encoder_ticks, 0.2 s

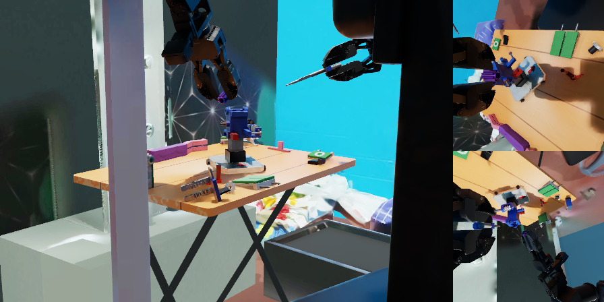R joints -44 -102 96 -134 43 -12 -24, 247 -172 237, 44 82 -36, 28 26 93, 11. L joints -62 59 -73 -128 -96 -59 -10, 343 73 181, 17 -51 -84, 88 47 -11, 21. Camera -696 858 311, 78 -60 -20, -61 -79 0
1552,883,3136,521,2534,1912,1770,11,1342,2723,1214,588,953,1382,1934,21

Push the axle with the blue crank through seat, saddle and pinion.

1543,913,3105,614,2434,1774,1768,0,1321,2690,1206,588,801,1353,2085,0
